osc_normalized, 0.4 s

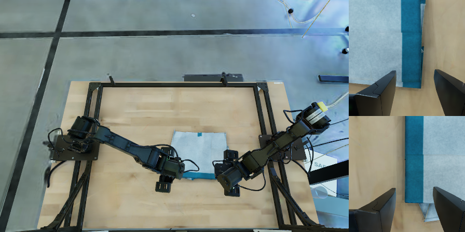R -144 -193 74, 2 23 -97, 100 -8 0, 38. L -129 46 65, -2 -30 -95, -99 11 -1, 39. Camera -298 38 1049, 41 -1 -91, -1 -100 1

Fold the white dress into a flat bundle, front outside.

[-0.007, -0.003, -0.006, -0.004, -0.008, 0.012, 0.04, 0.000, 0.000, 0.000, 0.000, 0.000, 0.000, 0.05]
